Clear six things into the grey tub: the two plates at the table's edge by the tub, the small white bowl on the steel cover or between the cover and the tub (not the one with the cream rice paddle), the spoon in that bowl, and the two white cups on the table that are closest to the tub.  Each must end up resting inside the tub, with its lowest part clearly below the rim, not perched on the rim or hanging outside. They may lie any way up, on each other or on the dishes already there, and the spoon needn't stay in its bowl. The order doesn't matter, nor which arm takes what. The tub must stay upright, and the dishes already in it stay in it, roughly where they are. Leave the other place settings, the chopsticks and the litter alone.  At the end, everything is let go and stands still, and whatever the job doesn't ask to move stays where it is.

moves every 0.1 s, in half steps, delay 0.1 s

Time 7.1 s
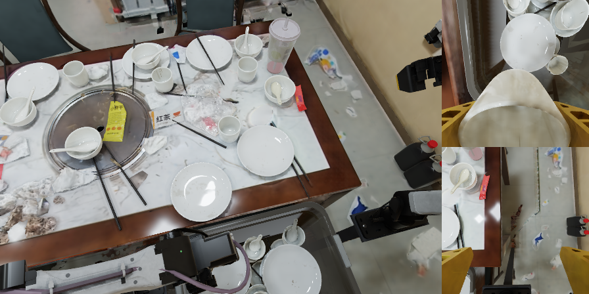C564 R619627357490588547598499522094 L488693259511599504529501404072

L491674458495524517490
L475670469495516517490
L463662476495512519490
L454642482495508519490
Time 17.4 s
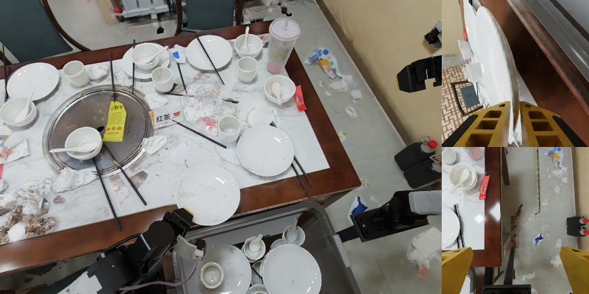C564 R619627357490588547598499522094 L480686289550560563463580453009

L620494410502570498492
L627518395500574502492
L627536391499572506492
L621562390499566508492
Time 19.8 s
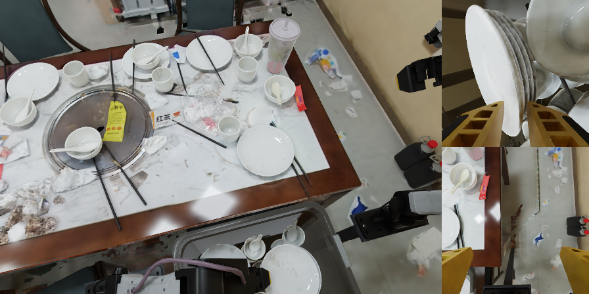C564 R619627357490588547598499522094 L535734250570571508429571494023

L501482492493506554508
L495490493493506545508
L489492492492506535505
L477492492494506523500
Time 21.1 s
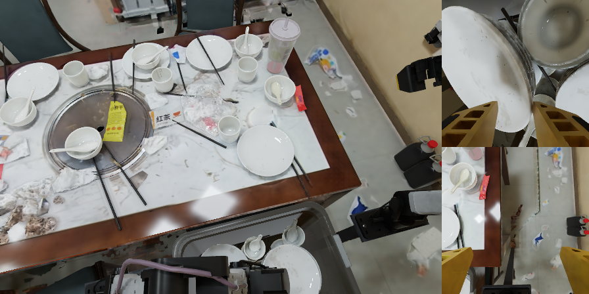C564 R619627357490588547598499522094 L535730249543590504410543494035

L476512498499502506500
L480512499499502506500
L484512499
L490510500
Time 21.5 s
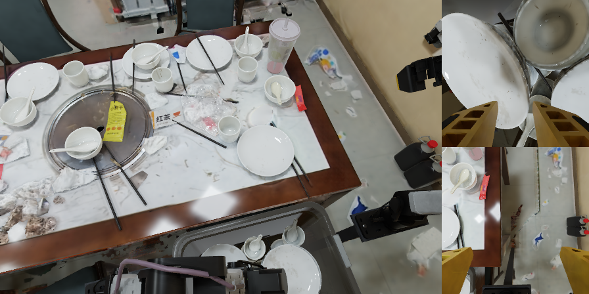C564 R619627357490588547598499522094 L533730248542591503409542495035

L491508503
L493506503
L494506501
L496506501
L496506501
L496504501
L498504502
L498504502
L500504502
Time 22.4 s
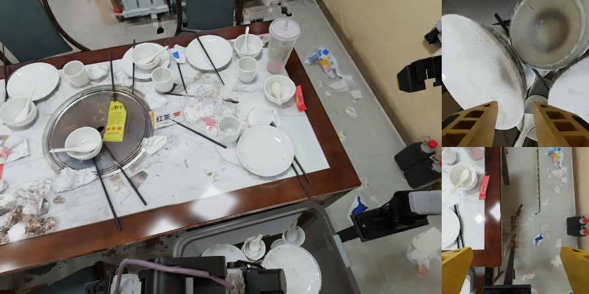C564 R619627357490588547598499522094 L533731248541591502409541495035

L500504502
L500504502
hold
hold
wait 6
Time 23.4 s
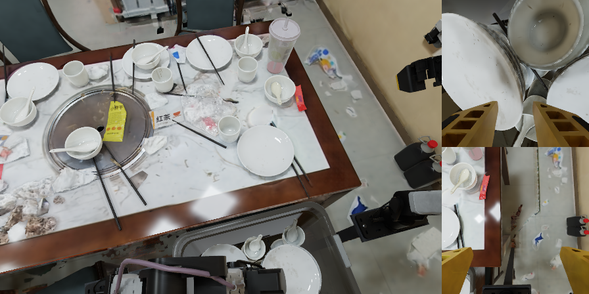C564 R619627357490588547598499522094 L532731248540591502409541495035

hold
L499468506500498500500
L494438509500496500500
L500392526501492492500
L516354539503488480500
L509346566504480476500
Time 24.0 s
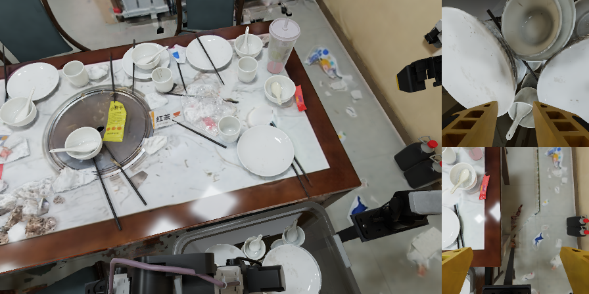C564 R619627357490588547598499522094 L529724251536593503407536492035

L498356585504474478500
L490372610506468477505
L490382624508464473505
L490398636511462471505
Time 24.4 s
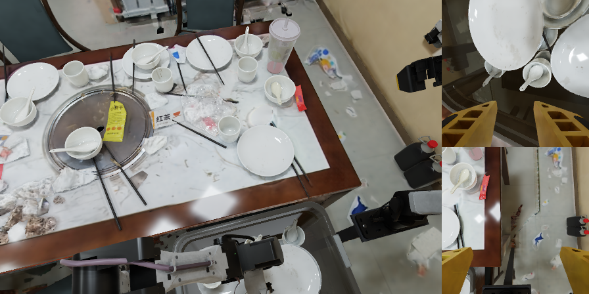C564 R619627357490588547598499522094 L527704266543590511413544478039

L485412643510460473500
L483428651512460474500
L489430656517460472500
L492438657519464473500
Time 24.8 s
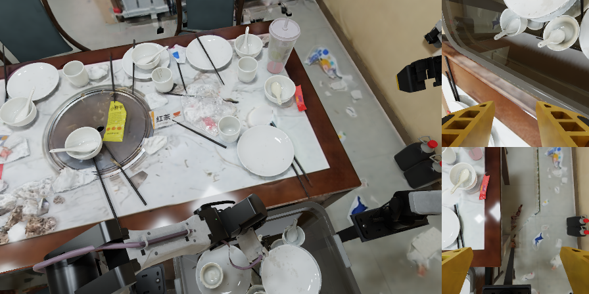C564 R619627357490588547598499522094 L522696291547584526426554459042

L492452657520466475500
L490474636517472481500
L489492614512476488500
L497492581510484491500
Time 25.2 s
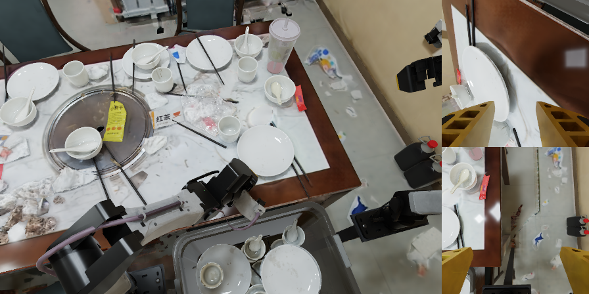C564 R619627357490588547598499522094 L518691316550575544444566450042

L504486561510490491500
L508480536510496491500
L511478522507498493500
L512478512507500495500
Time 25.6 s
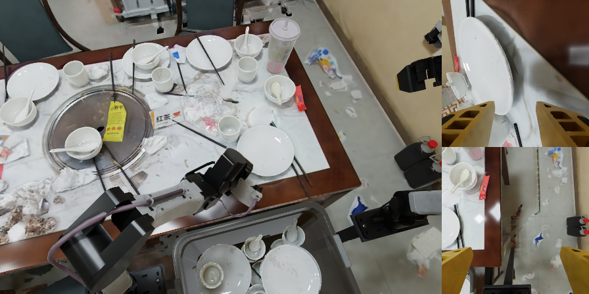C564 R619627357490588547598499522094 L517693324548573548448568448042

L513478510505500497500
L513480510505500497500
L513478510505500497500
L509484508
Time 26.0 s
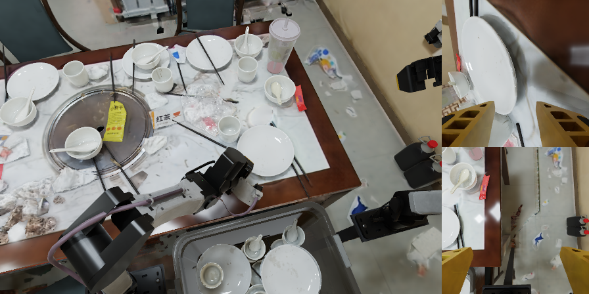C564 R619627357490588547598499522094 L518691325549572549449570449042

L505490505
L502494502
hold
hold
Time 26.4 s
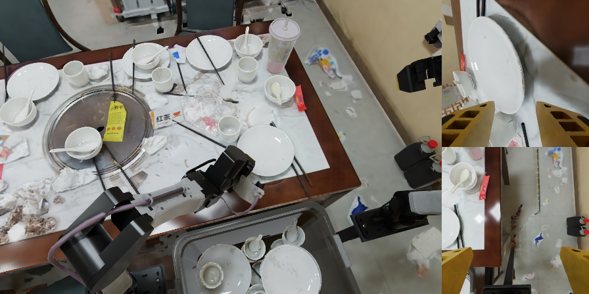C564 R619627357490588547598499522094 L518690326550571550450570450042

hold
L507508507
L514520514
L519530519
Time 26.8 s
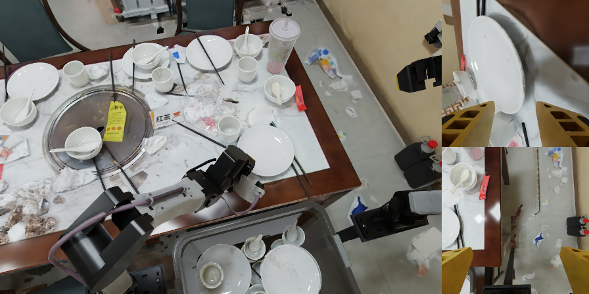C564 R619627357490588547598499522094 L519691326550571550450570450042

L519534521
L519524519
L521514522
L519508521
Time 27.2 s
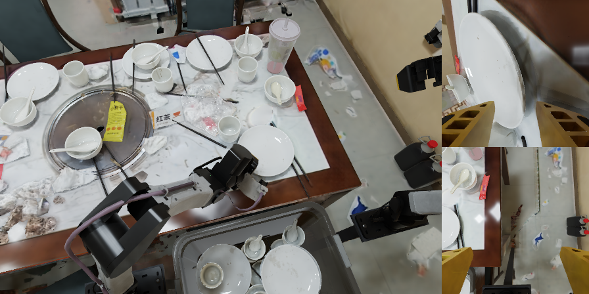C564 R619627357490588547598499522094 L522696329549572549449569449042

L519508519
L514510514
L509510510
L503510505
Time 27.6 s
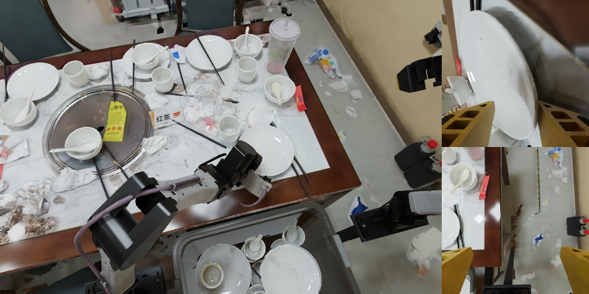C564 R619627357490588547598499522094 L525697332549572549449570450042

L500510500
L494514497502500498495
L489518492500500498495
L482526485500500502481
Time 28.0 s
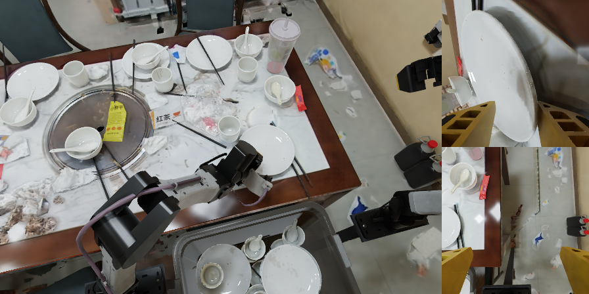C564 R619627357490588547598499522094 L526696333551569551451572451038

L475536478497500504484
L481528483497500504470
L484520485497500504477
L488516488498500502491
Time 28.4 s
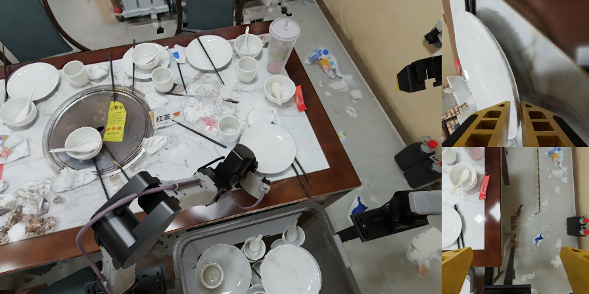C564 R619627357490588547598499522094 L524698332550570551450572451009

L488516488498500502491
L488516488498500502491
L491496480500500498491
L494476473505500495491
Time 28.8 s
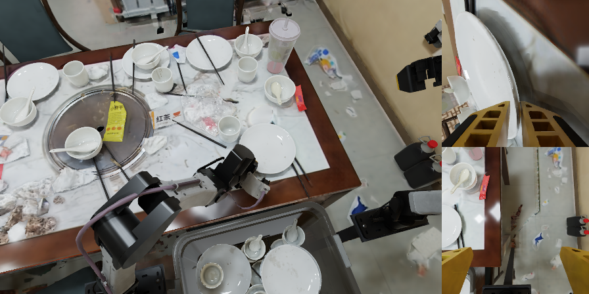C564 R619627357490588547598499522094 L524699332551569551451572452010

L497448459508500491491
L502424454512500486491
L511414457515500482491
L519410469516500478491
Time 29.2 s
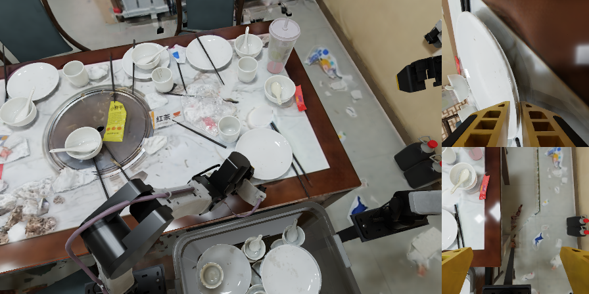C564 R619627357490588547598499522094 L521697325550569552450572452010

L518420489513498480491
L514434498511496484491
L513444504510496486491
L514448502509498485492
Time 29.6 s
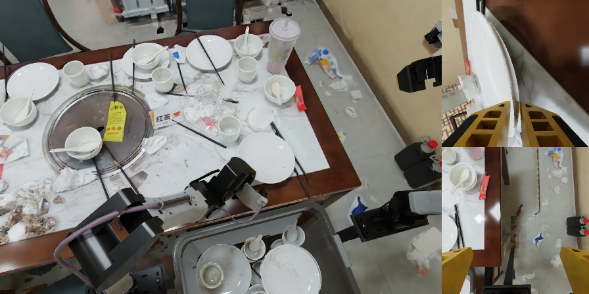C564 R619627357490588547598499522094 L522693323552566553452575454009

L514446500509500485492
L516446501509500485492
L516452503508500487492
L512468502506500491492
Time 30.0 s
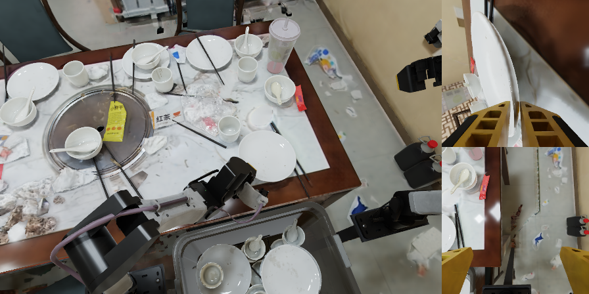C564 R619627357490588547598499522094 L523689323555563555455578456009

L504488501
hold
hold
hold
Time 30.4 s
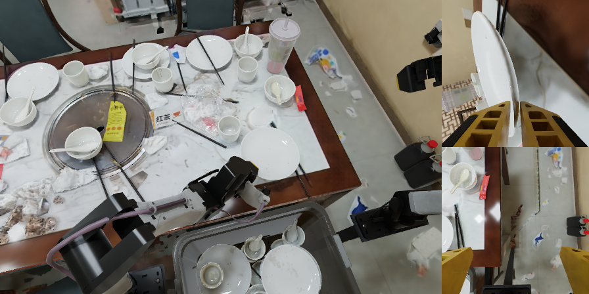C564 R619627357490588547598499522094 L524687323556561556457579457009

R467496491498484500500 L506492466500508500492
R433492479498470500500 L509484431502516500492
R393490470498452500500 L515480385500528500492
R373486469500442498500 L517482361500534500492
R357490470500436498500 L517496345500540502492
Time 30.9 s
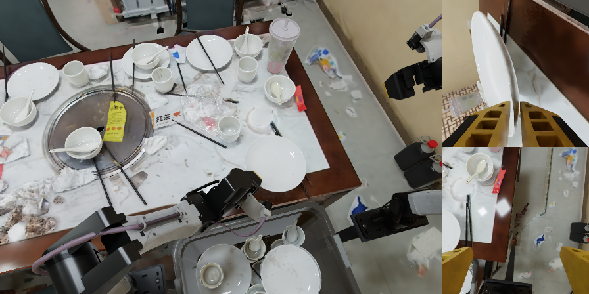C564 R604627353481589542590499543094 L526682308563559550454581464009

R350500473498434498500 L514510338499544504492
R349516479497438495500 L514532338497548504492
R348526485499440496500 L512544340499550504492
R347536495500448498500 L513568348499548504492
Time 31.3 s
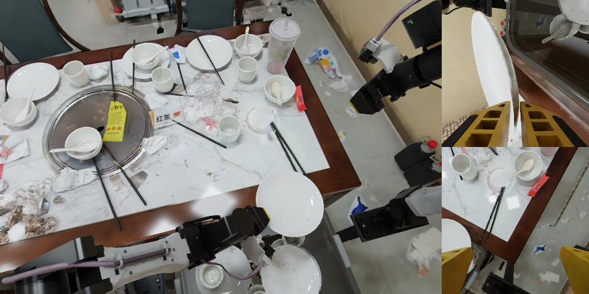C564 R581629349470590531571499570094 L529683284574558535448582475009

R350544500500454498500 L510584352499548506492
R353556504498460498500 L509616374501542508492
R357562509498464498500 L500654391499538516492
R362572514498470498500 L487680417500530522492
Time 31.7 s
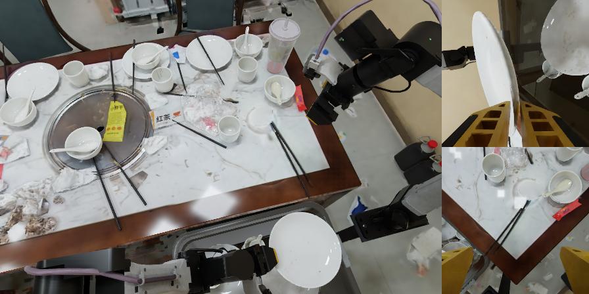C564 R553641349466592520549499587094 L535693258585551515450586490009

R366578516500472498500 L480686436500524522492
R373586520500476498500 L478668460501516518492
R377592522498478498500 L476652474501512518492
R384598528498482498500 L482618485501508516492
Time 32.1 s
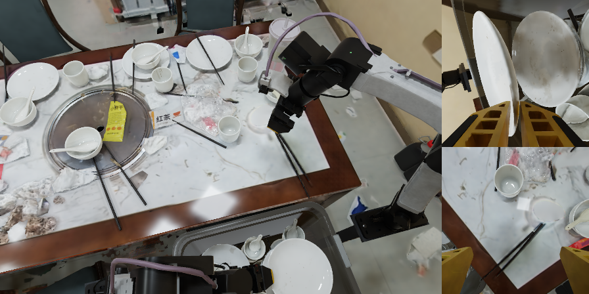C564 R535655352466593515539499592094 L534715250583555508446584494009

R388600528498484498500 L493588491502506511492
R403590525498486500500 L501556492501506504492
R416576521500486500500 L501544496503506505492
R437550514502490502500 L493540495503506507492
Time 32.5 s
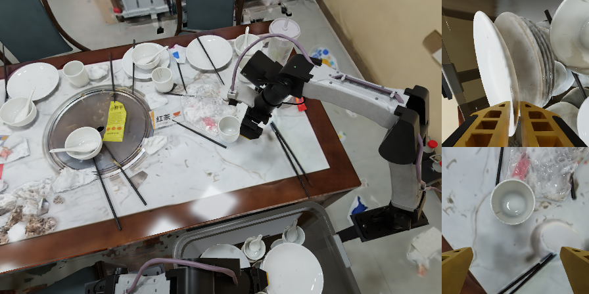C564 R519673358469594511533500594094 L534726249582557507443582494009

R450530510501490504500 L491536494503506507492
R465510504501492504500 L491532494503506507492
R475502502501494504500 L493530495503506509492
R482500497501494504500 L495526495502506512514
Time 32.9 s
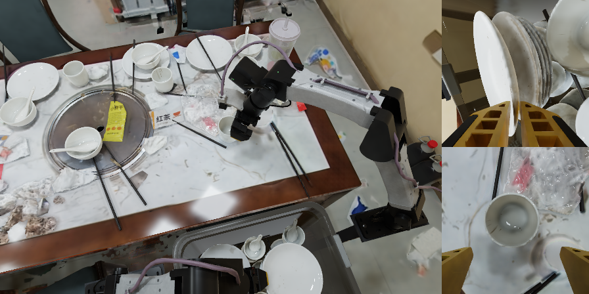C564 R513679360468594511531500595094 L534727249582557507444582495009

R483500495500494502500 L497524495501504516500
R485500495 L501516496500506535513
R485502495 L509504495499506544500
R489506492 L521490497498506548509
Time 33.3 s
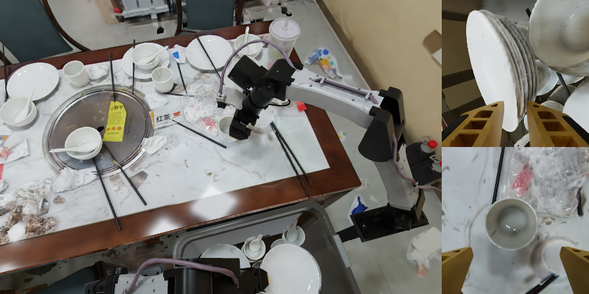C564 R512678360467594511530499595094 L533730249570571506429570494023

R493506495 L519496497496506552508
R496502497 L509502495496506546508
L503504494496506536505
L493504495496506524500
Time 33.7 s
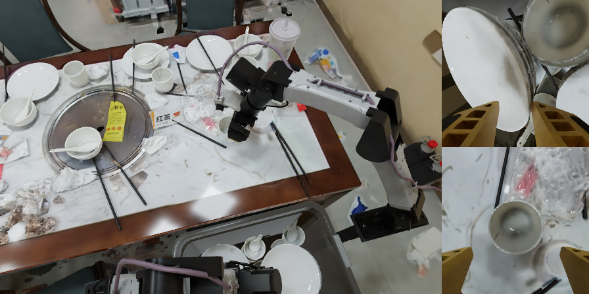C564 R511679359467594510529500596094 L534729250548587506413549493034

L483502495495506515500
L483504493496506510500
L483510493496506510500
L481520495496506512500
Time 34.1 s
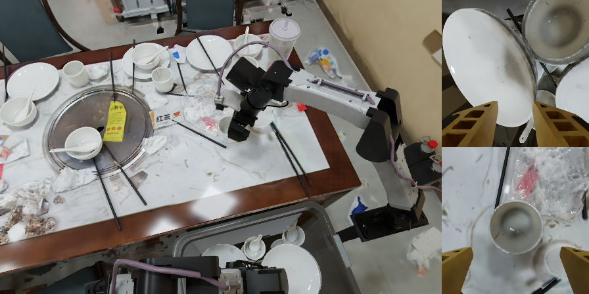C564 R511679359467594510529500596094 L535726249545589505411545493035

L479522494496506512500
L481522495496506512500
L481522495496506512500
L484518497498504510500
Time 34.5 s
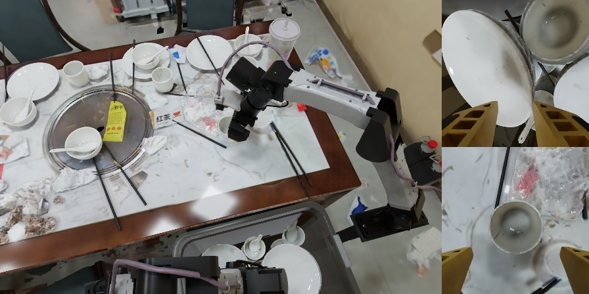C564 R511679359467594510529500596094 L533727249543590504410543494035

L490516498499502506500
L492514499
L494514499
L494514501
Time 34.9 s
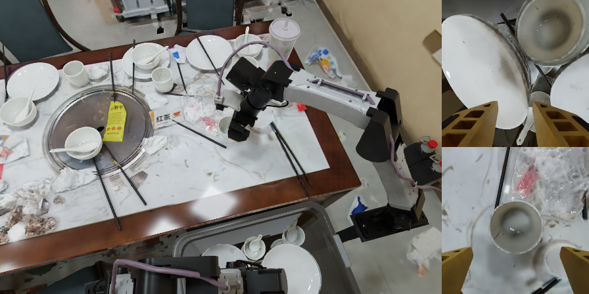C564 R511679359467594510529500596094 L533727248542591503409542495035

L494510501
L498506502
L498502500
hold
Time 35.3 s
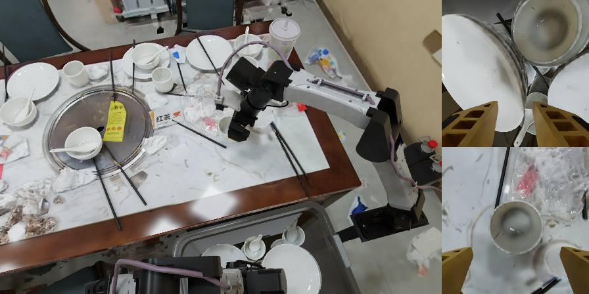C564 R511679359467594510529500596094 L532729248541591503409541495035

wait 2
R494516501 L491470507
R485532504 L480442511500496500500
R479558505 L462404522500492498500
R475578504 L451374537501488492500
R480582499 L426376559501478494500
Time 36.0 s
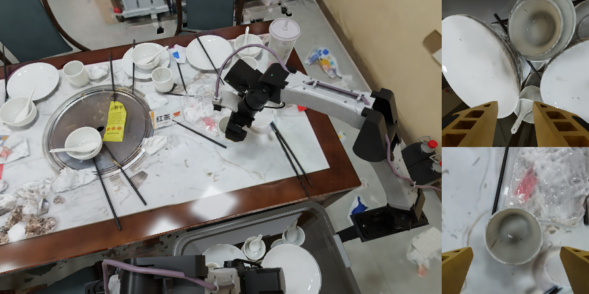C564 R508684361465593511528499596094 L527718250538592504408539493035

R485582495 L403390571501470496500
R495568493497502495500 L383412582498460500500
R501554492497502495500 L374424587498452500500
R506538489497502493500 L368438590498442502500
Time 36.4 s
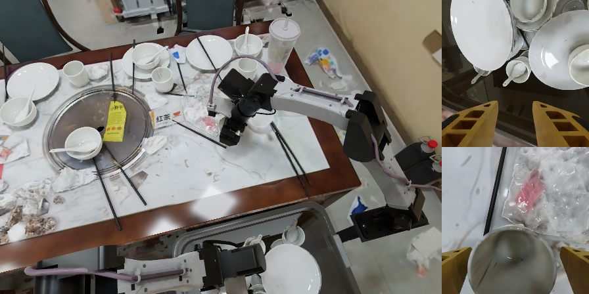C564 R505691362464593511528499596094 L512702261537592510410538478035

R508530489497502493500 L363448591498434502500
R508530491497502495494 L361458593498424502500
R508528491497502495494 L357466592497418504500
R510528491497502493460 L353472591495412503500
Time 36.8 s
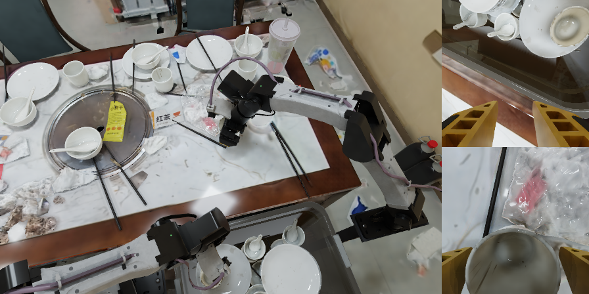C564 R504692362464593511528499596089 L488691279529593521427536442035

R510530491495502493460 L351476591495408503500
R508526491497502495460 L353476591497406504500
R507526493497502495460 L359472592498404502500
R510504491497502493460 L362464599500406500500
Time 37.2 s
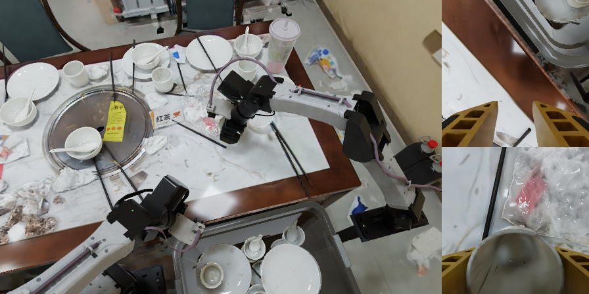C564 R504692362464593511528499596072 L463688294512595528466530411035

R512482490497502493490 L360468599500408500500
R510452486497502495490 L357474592498416502500
R505422483 L356476588496420501500
R496412489 L356478588496428501500
